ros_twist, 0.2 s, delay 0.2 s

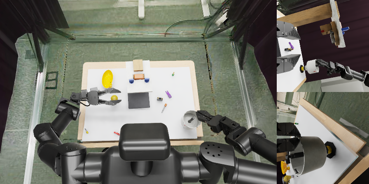R 285 -351 143, 57 41 -71, -59 80 -1, 5. L 385 108 194, 7 -100 -5, -97 -5 -22, 41. Camera 3 16 1334, 34 -1 -94, -2 -100 1

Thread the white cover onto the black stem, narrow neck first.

right_twist: {linear: {x: 0.000, y: 0.000, z: 0.000}, angular: {x: 0.00, y: 0.00, z: 0.00}}
right_gripper: {position: 0.000}
left_twist: {linear: {x: 0.000, y: 0.000, z: 0.000}, angular: {x: 0.00, y: 0.00, z: 0.00}}
left_gripper: {position: 0.045}
